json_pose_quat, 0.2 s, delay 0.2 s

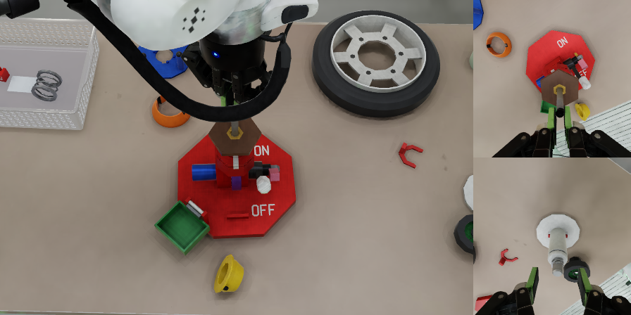R 387 -449 132, -12 23 -97, -88 -47 0, 51. L 395 9 251, 0 0 -100, -45 -89 0, 10. Camera -13 -8 861, 47 2 -88, 2 -100 -1
{"right": {"position": [0.387, -0.449, 0.132], "rotation": [0.069, -0.850, 0.510, 0.112], "gripper": 0.051}, "left": {"position": [0.395, 0.009, 0.251], "rotation": [0.001, 0.973, -0.230, 0.000], "gripper": 0.010}}

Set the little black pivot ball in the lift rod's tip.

{"left": {"position": [0.396, 0.008, 0.248], "rotation": [0.002, 0.973, -0.230, 0.001], "gripper": 0.000}}
